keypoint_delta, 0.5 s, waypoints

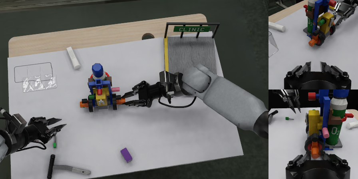R -44 1239 417, -83 55 -7, -8 0 100, 21. L -247 1207 329, 52 73 44, 71 -8 -70, 24. Camera 1270, 0 94 35, 100 0 0

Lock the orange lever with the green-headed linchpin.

R500500500498500521501500479 L530490437422539523391533487
